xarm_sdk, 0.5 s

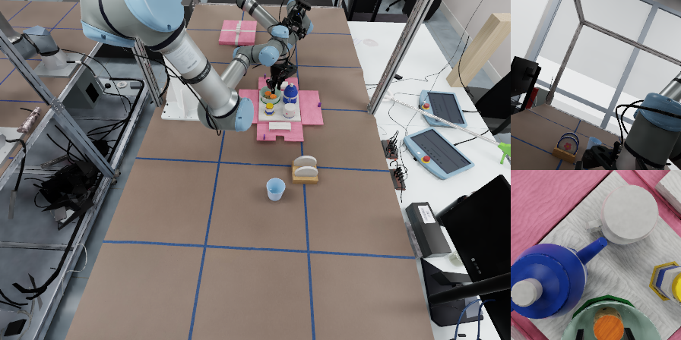R 462 28 92, 1 -1 -100, -68 -73 0, 43. L 543 161 320, -1 -100 0, -91 1 42, 54. Camera 401 -1120 1004, -2 56 -83, 100 4 0
right.set_servo_cartesian([461.7, 28.5, 92.1, -179.9, -0.5, -42.7])
right.set_gripper_position(414)
left.set_servo_cartesian([542.9, 160.9, 320.3, 89.4, -64.9, 0.2])
left.set_gripper_position(527)

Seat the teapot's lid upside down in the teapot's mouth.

right.set_servo_cartesian([541.9, 30.8, 198.7, -179.8, -0.4, -36.0])
right.set_gripper_position(371)
left.set_servo_cartesian([542.9, 161.0, 320.4, 89.4, -64.9, 0.2])
left.set_gripper_position(521)
